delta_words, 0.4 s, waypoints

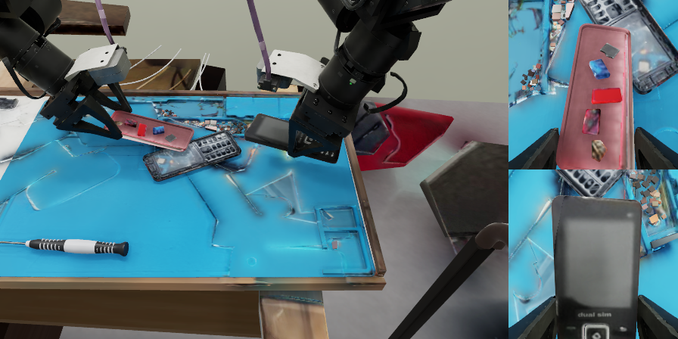R 70 361 383, -37 92 12, 33 1 95, 53. L -198 386 440, 64 77 -3, -3 -1 -100, 52. Camera 429, 1 75 66, 100 -2 0

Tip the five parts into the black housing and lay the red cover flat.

R right 0 tipaway 0 close 7 L right 17 up 18 away 24 tipaway 5 cw 1 tipright 4 close 6
